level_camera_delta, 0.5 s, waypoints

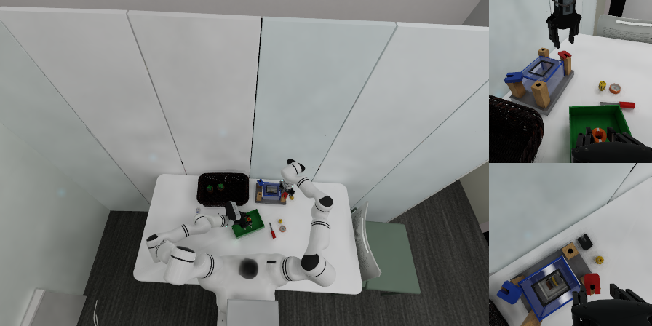R 252 1327 585, 8 99 11, 83 0 -56, 39. L 39 1368 442, 68 68 27, 35 2 -94, 23. Camera 1462, 1 86 50, 100 -1 0

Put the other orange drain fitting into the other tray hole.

R500500500500500500501 L508519496500498493477
